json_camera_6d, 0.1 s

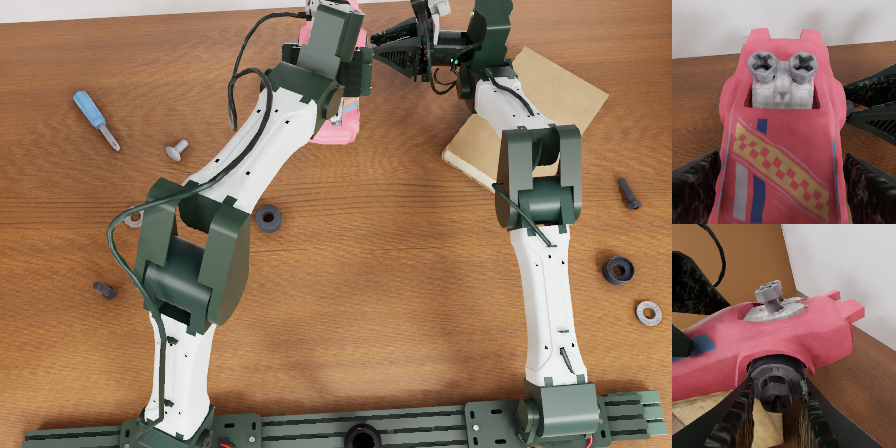R 69 -295 932, -100 -5 5, 7 -80 60, 33. L -9 -252 875, 6 -44 90, 100 7 -3, 84. Camera 886, -1 -33 -94
{"right": {"position": [0.069, -0.295, 0.932], "rotation": [-0.008, -0.599, -0.801, 0.072, -0.799, 0.597], "gripper": 0.033}, "left": {"position": [-0.009, -0.252, 0.875], "rotation": [0.044, -0.896, -0.443, 0.997, 0.066, -0.034], "gripper": 0.084}}

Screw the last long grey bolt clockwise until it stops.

{"right": {"position": [0.077, -0.294, 0.937], "rotation": [-0.054, -0.063, -0.997, 0.062, -0.996, 0.060], "gripper": 0.034}, "left": {"position": [-0.009, -0.250, 0.880], "rotation": [0.054, -0.901, -0.430, 0.996, 0.078, -0.037], "gripper": 0.074}}
